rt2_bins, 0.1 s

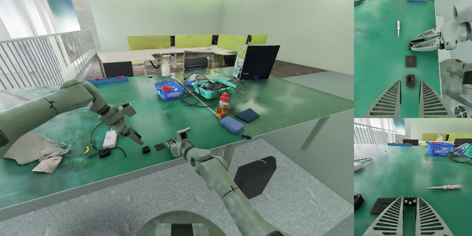R 525 59 30, 81 41 -43, 45 -89 0, 30. L 459 220 99, 22 -45 -87, -90 -44 1, 45. Base. Camera -117 25 608, 84 0 -54, 0 -100 1

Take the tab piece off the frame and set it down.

0 130 123 124 128 128 128 208 128 128 128 128 128 128 156 128 128 128
